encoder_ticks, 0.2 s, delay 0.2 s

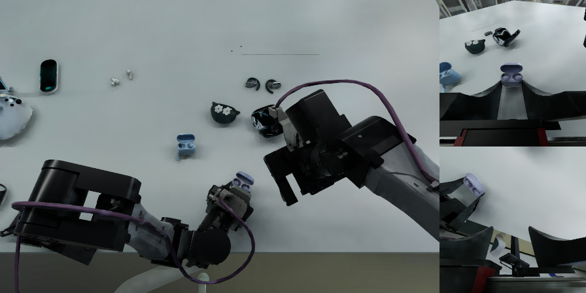R joints 51 113 97 -58 1 4, 257 -81 106, 19 21 -96, 73 -68 -1, 86. L joints -78 124 44 63 -67 -11, 232 43 23, 98 -18 -12, -19 -98 -10, 45. Camera 4 2 706, 42 16 -89, 35 -94 -1
2631,3329,3149,1393,2057,2097,86,1159,3464,2544,2763,1290,1923,45

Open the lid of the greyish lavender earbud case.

2539,3163,2999,1449,2087,2143,87,1244,3440,2604,2678,1181,1858,29
